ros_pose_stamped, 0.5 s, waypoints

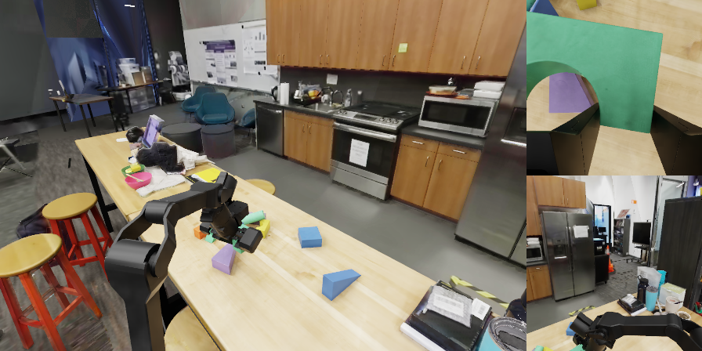R 400 100 138, 42 -2 -91, -3 -100 0, 38. Camera -104 -313 665, 77 48 -43, 52 -86 -3
pose: {position: {x: 0.4000, y: 0.0996, z: 0.1380}, orientation: {x: 0.976, y: -0.016, z: 0.216, w: 0.005}}
gripper: {position: 0.0382}

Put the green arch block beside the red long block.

pose: {position: {x: 0.3590, y: 0.2602, z: 0.0704}, orientation: {x: 0.976, y: -0.008, z: 0.219, w: -0.004}}
gripper: {position: 0.0361}
